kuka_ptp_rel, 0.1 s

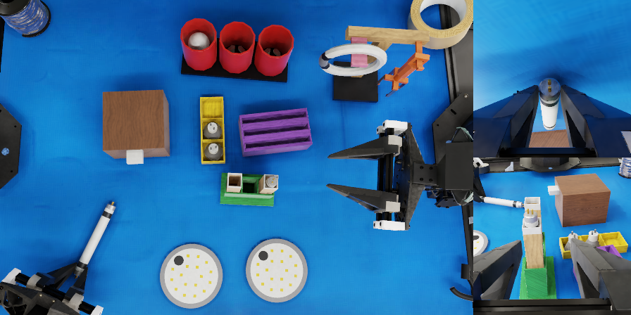R joints 36 -8 73 -134 67 163, -61 -146 166, 11 99 -8, 99 -11 0, 37. L joints -64 20 29 28 67 33, -210 262 14, 52 -23 -82, 41 91 0, 15. Camera -145 21 757, 17 -4 -98, -1 -100 4

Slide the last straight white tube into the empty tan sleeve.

R: GRIP(37.6)
L: PTP_REL {A1 -0.13, A2 -0.40, A3 0.03, A4 -0.08, A5 0.14, A6 -0.02}
L: GRIP(5.6)
